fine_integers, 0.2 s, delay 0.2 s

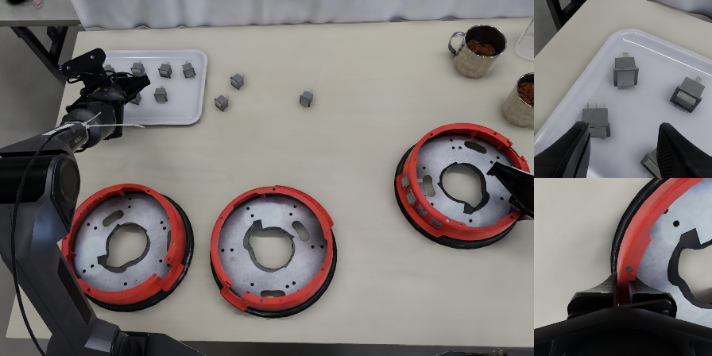R 282 -377 56, -3 -1 -100, 62 78 -3, 9. L 510 407 81, 67 37 -65, 48 -88 0, 43. Camera 0 1 853, 38 8 -92, 6 -100 -7
28152,-37662,5644,-10299,-29428,316,877,51030,40708,8129,-25950,-6610,-11935,4336

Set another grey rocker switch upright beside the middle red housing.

28227,-37459,5147,-10611,-29280,201,0,50539,41422,6573,-25956,-6745,-11644,4404
